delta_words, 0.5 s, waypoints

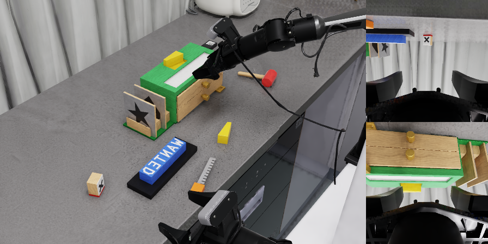R 60 651 1036, -71 60 35, -46 -3 -89, 85. L -5 701 582, -78 14 61, -61 3 -79, 89. Camera 806, 0 63 78, 100 0 0

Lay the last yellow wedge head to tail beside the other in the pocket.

R right 70 down 77 near 97 tipnear 4 ccw 12 tipright 12 open 1 L right 0 tipaway 0
